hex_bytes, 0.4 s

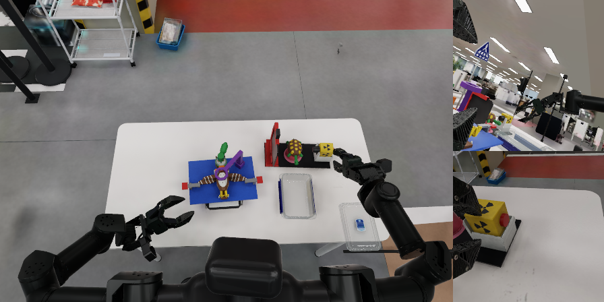R 469 1175 570, -15 75 65, 12 67 -74, 34. L -117 1051 327, 89 -17 42, 31 91 -27, 85. Camera 1280, 0 89 45, 100 -1 0

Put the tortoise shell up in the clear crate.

5E17A77E56DA8AA674A148008008008008008001BA
